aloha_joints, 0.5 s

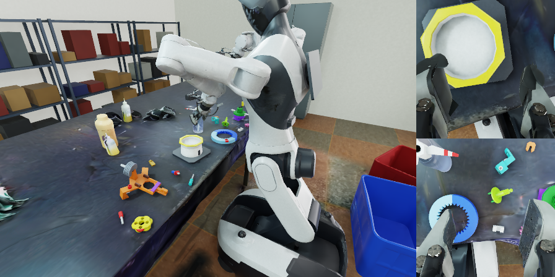R joints -82 24 106 -128 33 46 52, 395 -316 391, 54 -1 -84, -7 -100 -3, 62. L joints 152 57 -143 -133 -60 56 12, 349 79 212, 51 -16 -85, -32 -95 0, 63. Camera -279 985 684, 46 -75 -47, -85 -53 0
[2.651, 0.996, -2.488, -2.317, -1.053, 0.973, 0.212, 0.52, -1.438, 0.415, 1.852, -2.240, 0.572, 0.799, 0.899, 0.51]

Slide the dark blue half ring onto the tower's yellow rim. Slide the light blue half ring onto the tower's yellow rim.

[2.758, 1.249, -2.528, -2.238, -1.457, 0.984, 0.601, 0.51, -1.053, 0.328, 1.441, -2.245, 0.530, 0.829, 0.930, 0.51]
